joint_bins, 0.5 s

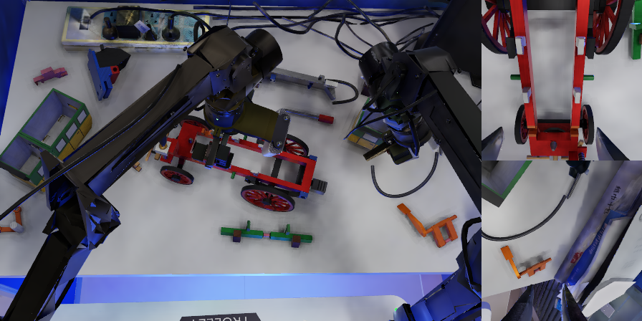R joints 9 98 82 -79 33 -4, 301 -352 150, -2 -55 -83, 27 -80 53, 25. L joints -45 136 139 -91 -1 64, 335 -15 129, 0 -1 -100, -95 32 0, 78. Camera -4 10 856, 38 -7 -92, -4 -100 6

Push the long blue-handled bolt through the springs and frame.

122 138 139 130 124 193 73 128 128 128 128 128 128 228
